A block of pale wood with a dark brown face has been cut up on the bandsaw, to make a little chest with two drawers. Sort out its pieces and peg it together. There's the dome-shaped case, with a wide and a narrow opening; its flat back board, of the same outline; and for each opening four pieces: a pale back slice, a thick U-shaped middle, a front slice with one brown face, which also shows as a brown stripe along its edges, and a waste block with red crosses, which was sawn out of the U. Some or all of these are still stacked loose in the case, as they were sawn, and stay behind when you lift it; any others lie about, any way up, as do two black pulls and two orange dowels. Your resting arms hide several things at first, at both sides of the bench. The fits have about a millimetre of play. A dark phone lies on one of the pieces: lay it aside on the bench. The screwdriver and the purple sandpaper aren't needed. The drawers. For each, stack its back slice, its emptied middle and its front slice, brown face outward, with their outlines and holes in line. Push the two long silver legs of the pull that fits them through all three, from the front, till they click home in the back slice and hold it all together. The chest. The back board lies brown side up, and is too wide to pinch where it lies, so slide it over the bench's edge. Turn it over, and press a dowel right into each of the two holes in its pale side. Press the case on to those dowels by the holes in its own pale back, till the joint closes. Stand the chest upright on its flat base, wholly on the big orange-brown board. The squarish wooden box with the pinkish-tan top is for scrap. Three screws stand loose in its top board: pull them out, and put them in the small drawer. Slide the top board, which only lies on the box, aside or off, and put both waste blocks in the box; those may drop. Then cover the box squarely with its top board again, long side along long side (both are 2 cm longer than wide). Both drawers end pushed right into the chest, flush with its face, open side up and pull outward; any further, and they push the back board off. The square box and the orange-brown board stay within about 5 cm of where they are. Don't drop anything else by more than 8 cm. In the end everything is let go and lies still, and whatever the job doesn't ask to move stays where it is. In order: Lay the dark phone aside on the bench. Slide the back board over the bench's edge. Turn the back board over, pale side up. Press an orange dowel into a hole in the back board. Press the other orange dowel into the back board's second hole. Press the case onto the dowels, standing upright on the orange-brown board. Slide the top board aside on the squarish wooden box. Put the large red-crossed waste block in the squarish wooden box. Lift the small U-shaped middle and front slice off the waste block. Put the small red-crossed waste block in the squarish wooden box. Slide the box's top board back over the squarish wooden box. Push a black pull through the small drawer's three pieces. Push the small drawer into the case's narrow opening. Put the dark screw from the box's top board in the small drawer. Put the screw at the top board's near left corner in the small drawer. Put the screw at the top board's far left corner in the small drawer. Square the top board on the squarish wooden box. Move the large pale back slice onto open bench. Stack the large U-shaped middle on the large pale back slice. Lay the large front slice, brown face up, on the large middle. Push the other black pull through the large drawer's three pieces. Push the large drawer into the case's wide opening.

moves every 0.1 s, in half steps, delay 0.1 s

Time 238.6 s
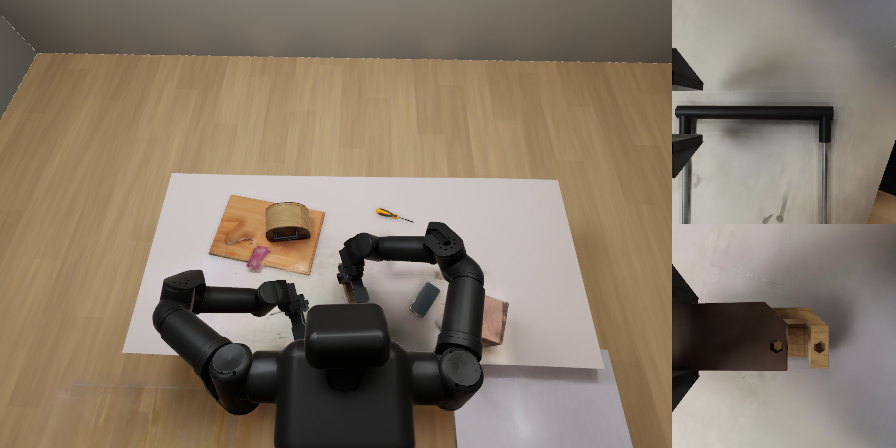C566 R505822334500600500404500470048e571719318 L457834307503600501404503471034e389726292

L504496500
L504498500
L504498500
L504498500
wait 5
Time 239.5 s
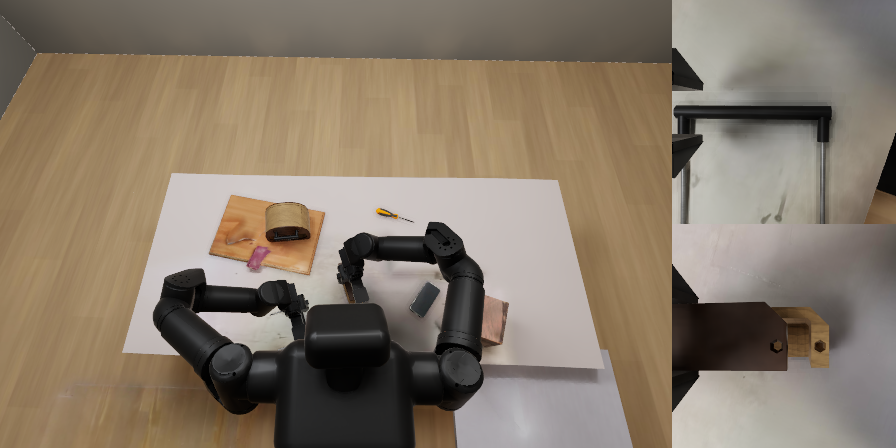C566 R505822334500600500404500470048e571719318 L457834307503600501404503471034e389725293

hold
R505504486
R506506476498500498490
R508508473
R509506479
R511506481
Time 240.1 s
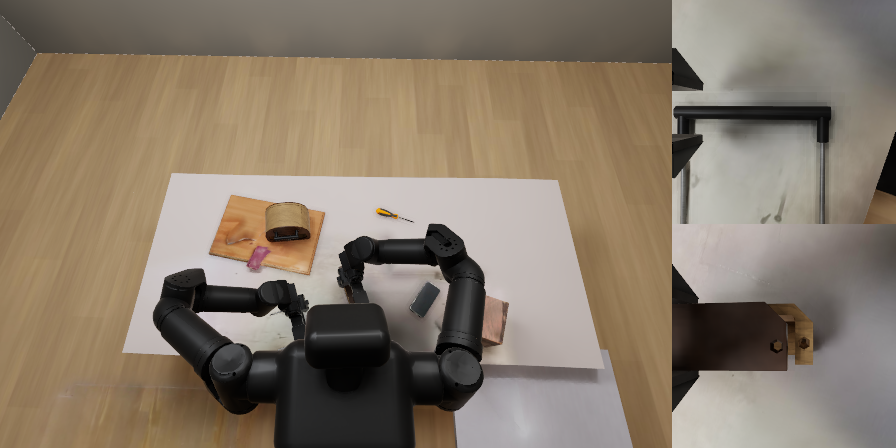C566 R506822330500600499404500470048e572720317 L457834307503600501404503471034e389725293

R509506483
R507506484
R507506484
R507508489
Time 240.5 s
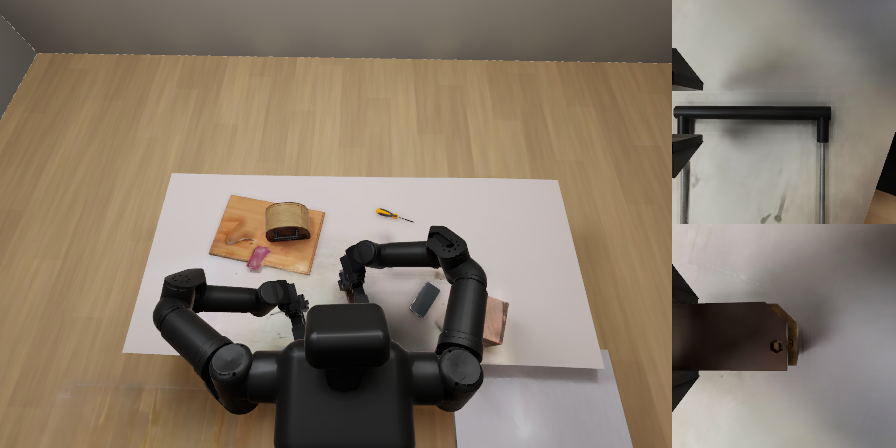C566 R507823327500600499404500470048e574721317 L457834306503600501404503471034e389725293

R506508496
R504506498
R504504500
hold
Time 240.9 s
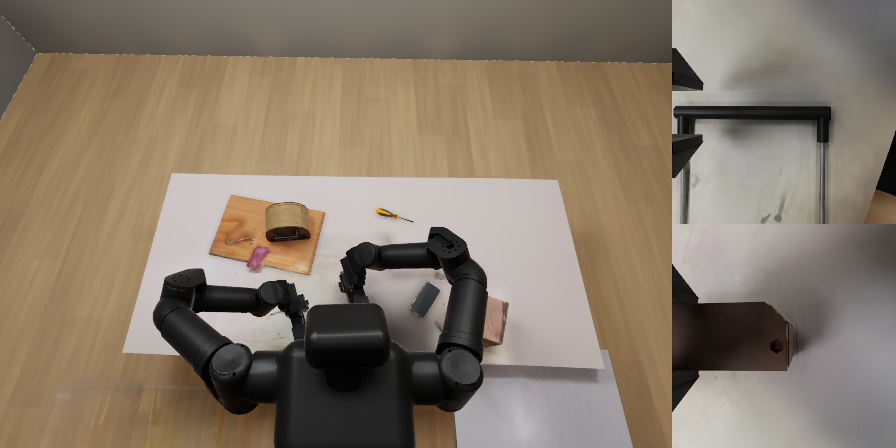C566 R507824326500600499405500470048e574721316 L457834306503600501404503471034e389725293

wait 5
R500500500498502500514
R500500500498502500513
R500500500500500500510
hold
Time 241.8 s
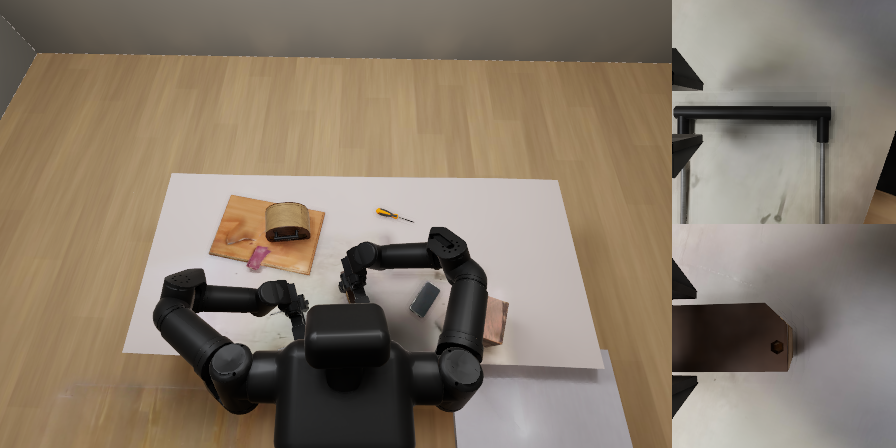C566 R508825326501600498404500471058e574721316 L457834306503600501404503471034e389725293

hold
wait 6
L500516500
L500532500
L496528498
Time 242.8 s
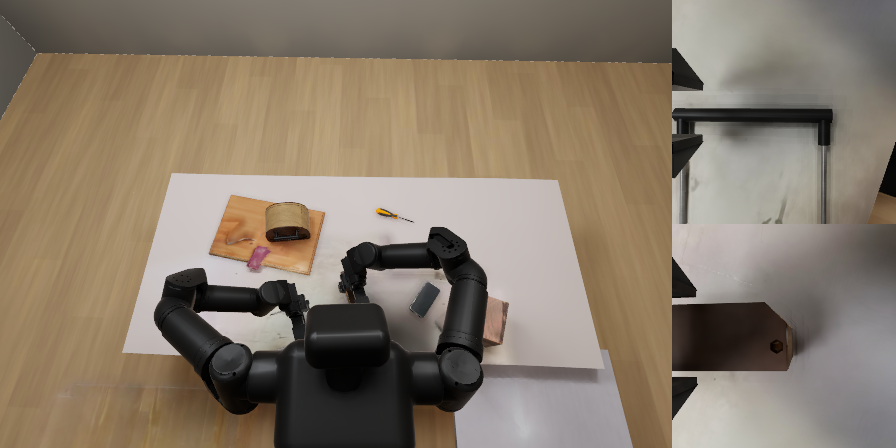C566 R508825326501600498404500471060e574721316 L458835307504600501404504471034e390726293

L496524498
L498524500
L498524496
L498520496
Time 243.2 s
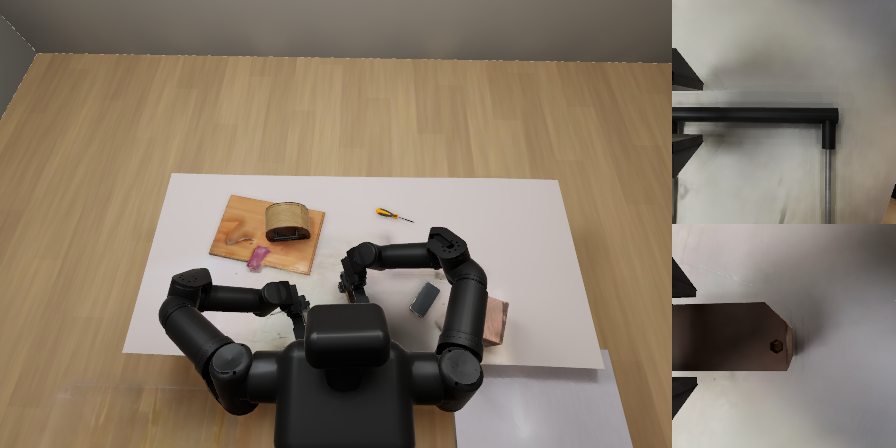C566 R508825326501600498404500471060e574721316 L458839307503600501404504471034e392728294

L498518496
L498518498
L498518498
L498518498
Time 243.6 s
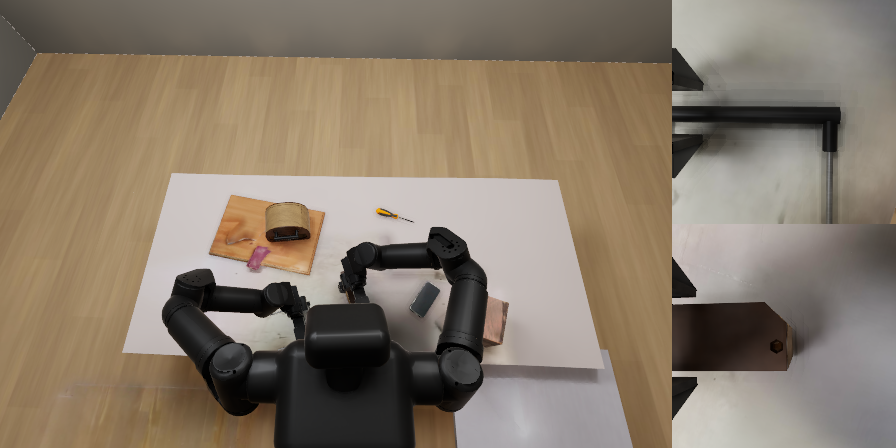C566 R508825326501600498404500471060e574721316 L458843307503600501404504471034e393730294

L498512496
L498506496500500502467
L498502496500500502467
L500502496500500500479
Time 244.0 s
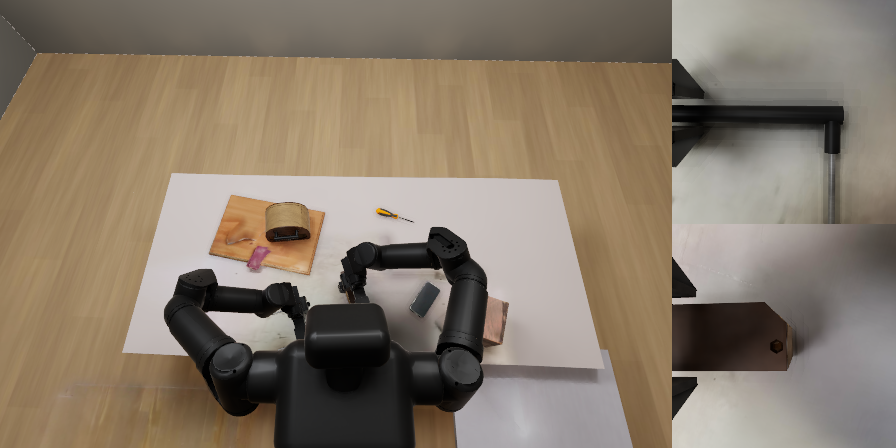C566 R508825326501600498404500471060e574721316 L457845307503600502404503471017e394731295

L500502496500500500488
L500502496500500500488
L500502498500500500488
hold
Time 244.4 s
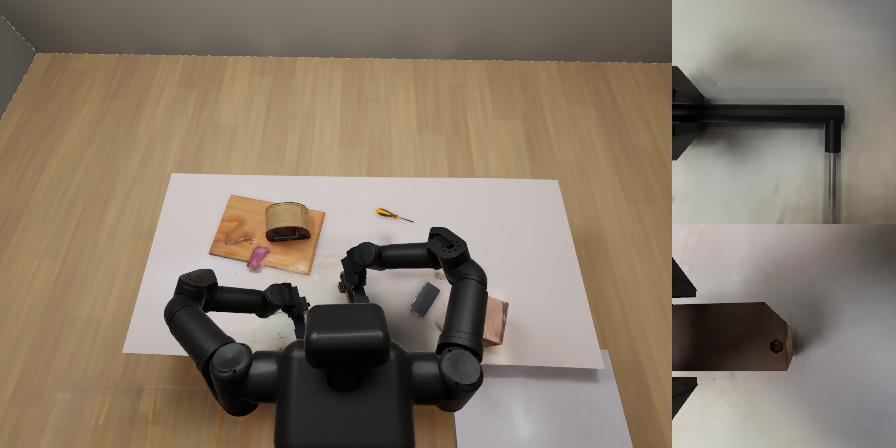C566 R508825326501600498404500471060e575721316 L458845307503600502404503471013e394731295

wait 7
R500482500 L498476498
R500464500 L498452498
R498450504 L519444519501500480490
R498444506 L540448535501500460490
R494440504493508515500 L543448545503500452490
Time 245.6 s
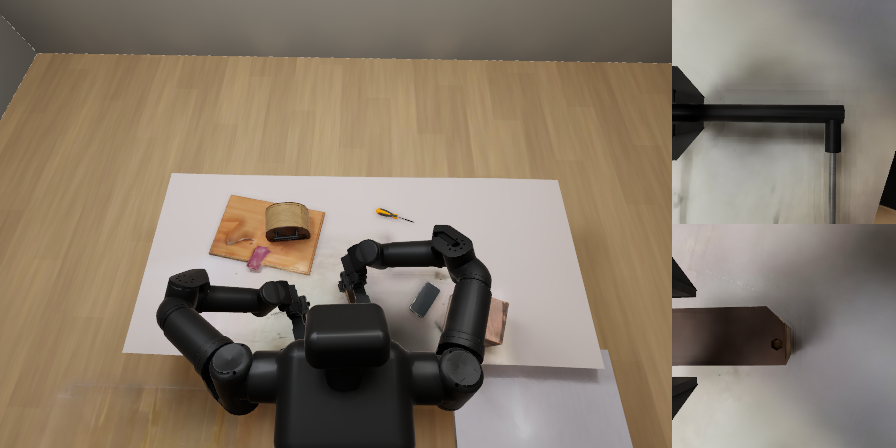C566 R508817326501600498404500471060e578718316 L461837307513599500405513471013e390727293

R490436503484514529500 L545446547505500450490
R492430505480520535500 L543446549505500450490
R490424503478522538500 L545446549503500450490
R490422503477522540484e557470478 L544446551503500450490e503486514
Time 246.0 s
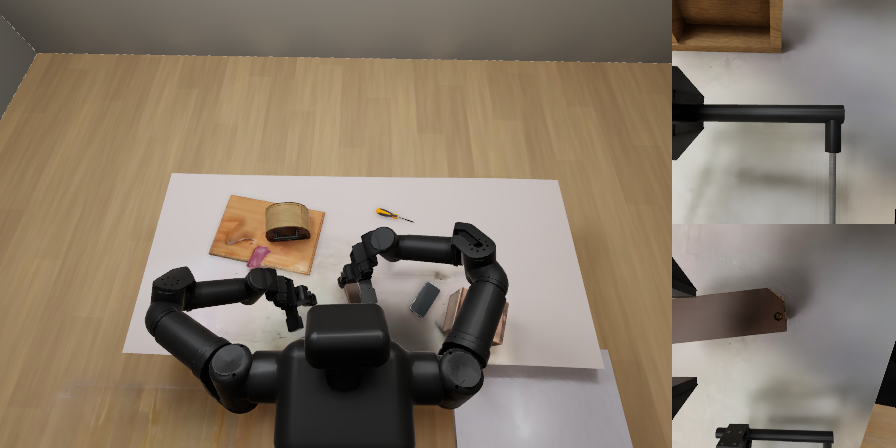C566 R505804325479597487404477483060e588713314 L472826314550587501417548473013e386722291

R490422503479520540484e551472479 L544446551503500448490e511492519
R486446499482518533476 L545448545503500450490
R476468494482518531484 L545448543503500450490
R471506486487510517491 L547450541501502450490
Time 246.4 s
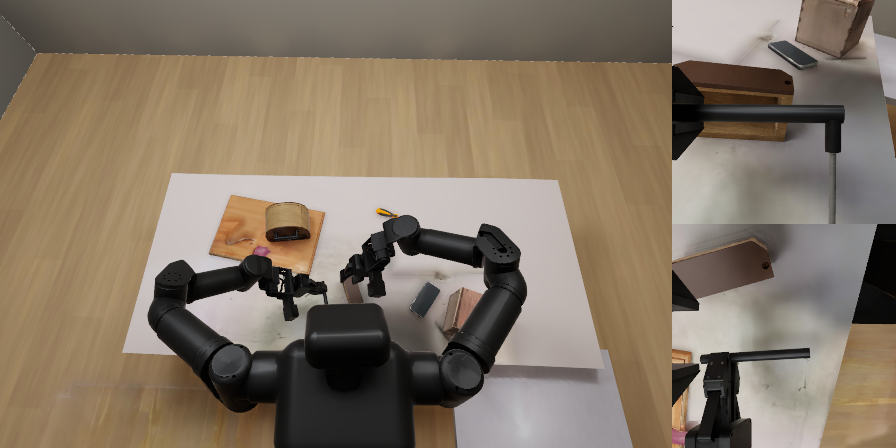C566 R501791324451584477413450502037e596710310 L483814323580560502442578474013e388722294

R475536490 L545454539501502454490
R481526489 L534464534502500464490
R496510494 L526474524502500472490
L513490513501500486490
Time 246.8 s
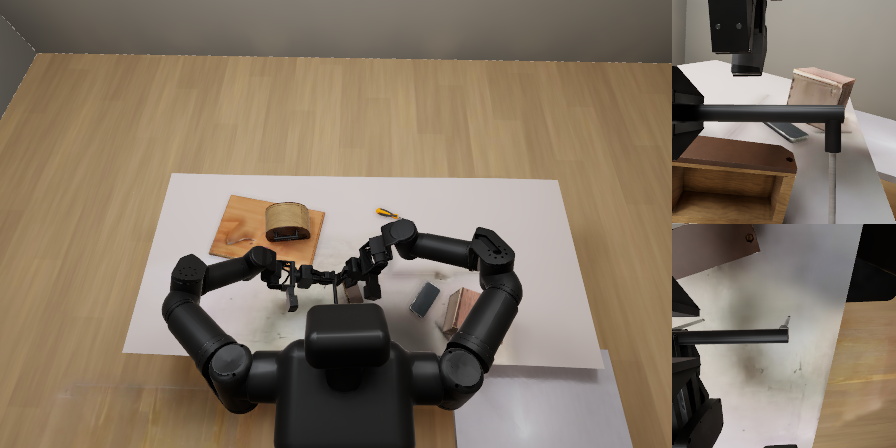C566 R497794322447581476416446506031e595714309 L492804330595532501470592476013e395726299

L504500506
hold
hold
hold
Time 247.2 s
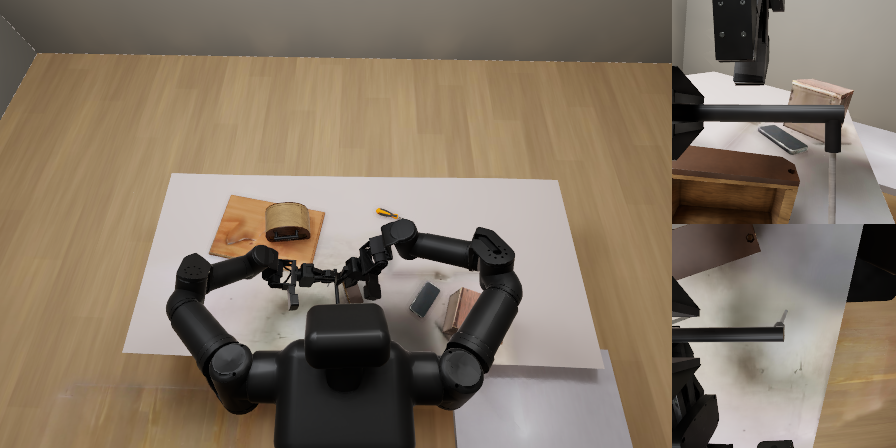C566 R497794322447581476416447506031e595714309 L493804331596528501473593476013e397728300

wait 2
R492514495
R483528491
R487524491
R489520493
R490520497
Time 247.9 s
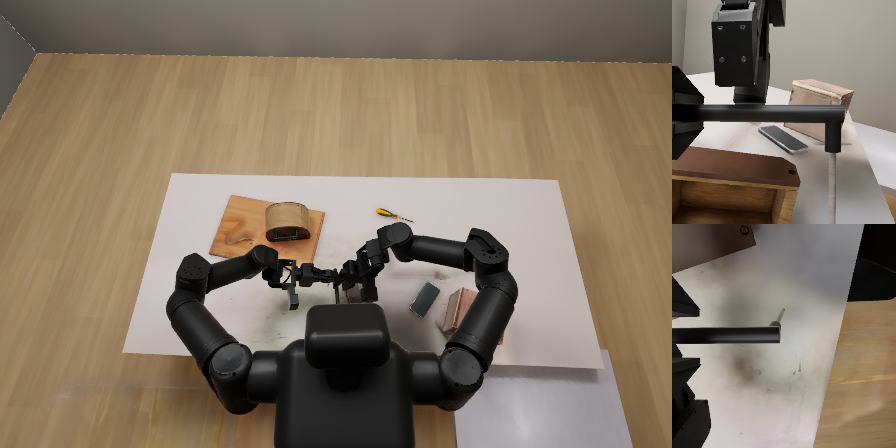C566 R495798321447581476416446506031e593716310 L493803331596528501473593476013e397728300

R489520493
R494516496
R494514496
R494514496
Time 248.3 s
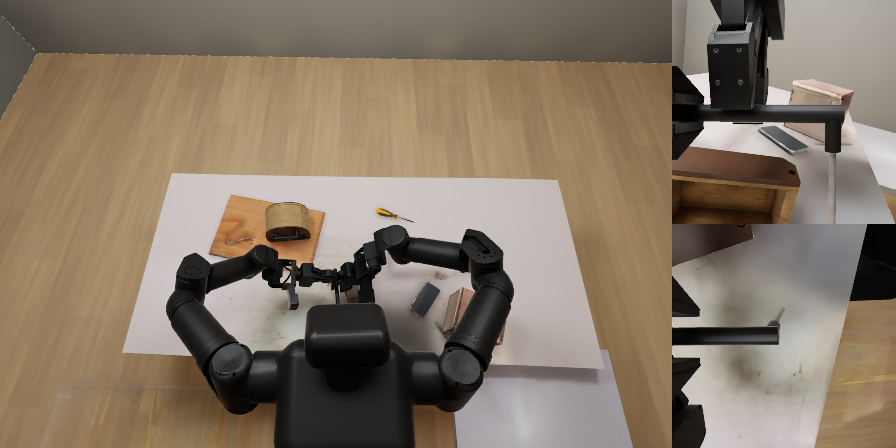C566 R493801320447581476416446506031e591718311 L493803331596528501473593476013e397728300

R492514495
R492514497
R496508498
R500504498502500498468
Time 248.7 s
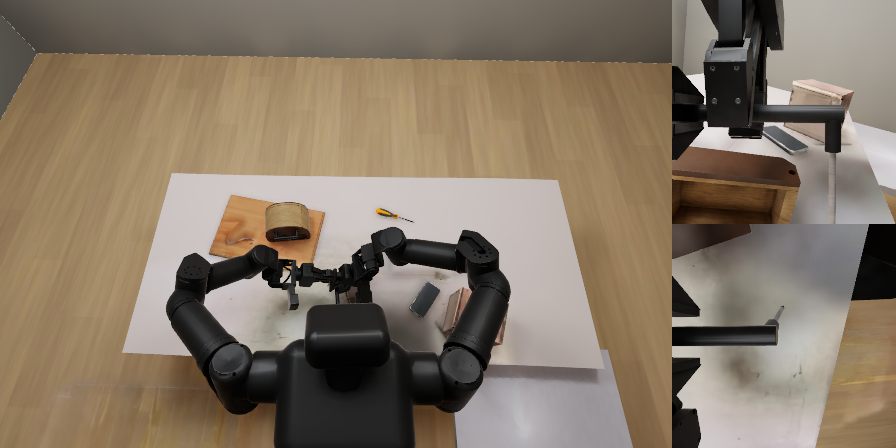C566 R491804320447581476416446506031e590719311 L493803331596528501473593476013e397728300

R500502500502502498468
R502500498500500500481
R502498498500500500487
R502500498500500500487
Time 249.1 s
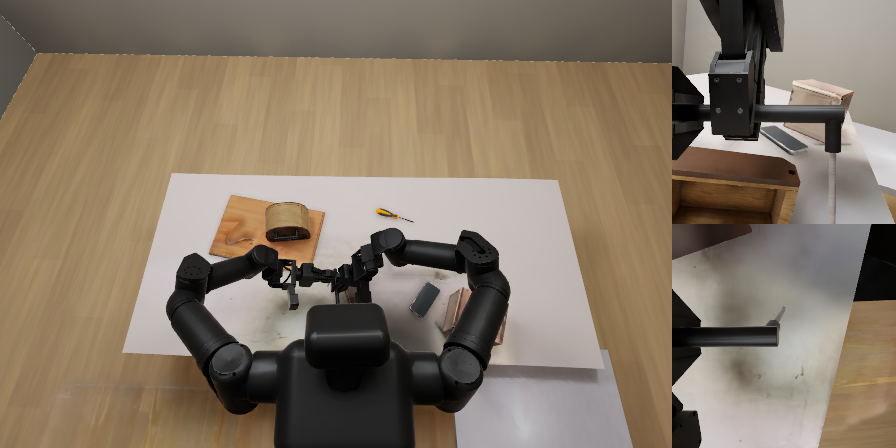C566 R491804320447582477415447506014e589719311 L493803331596528501473593476013e397728300

R500500498500500500487
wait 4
L498500500500500500517
L498500500500500500517
L500500500500500500514
hold
hold
